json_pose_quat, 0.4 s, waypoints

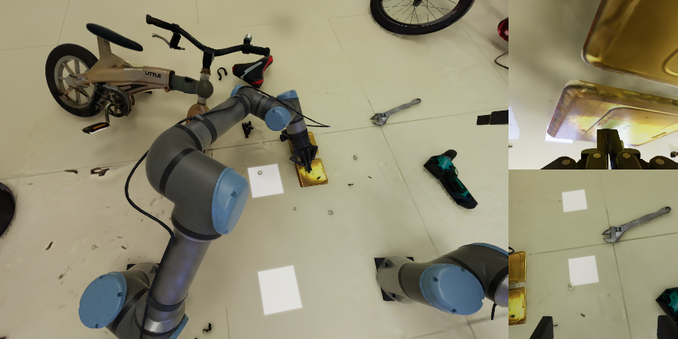R 375 -502 427, 49 2 -87, 1 -100 -2, 87. L 420 -172 26, -64 -36 -68, 49 -87 -1, 6. Camera 108 74 817, 37 -2 -93, -2 -100 1
{"right": {"position": [0.375, -0.502, 0.427], "rotation": [0.010, -0.967, -0.001, -0.253], "gripper": 0.087}, "left": {"position": [0.420, -0.172, 0.026], "rotation": [0.098, 0.886, 0.236, -0.386], "gripper": 0.006}}

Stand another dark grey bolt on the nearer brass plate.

{"right": {"position": [0.375, -0.500, 0.418], "rotation": [0.015, -0.966, -0.020, -0.257], "gripper": 0.048}, "left": {"position": [0.421, -0.173, 0.025], "rotation": [0.099, 0.886, 0.237, -0.387], "gripper": 0.020}}
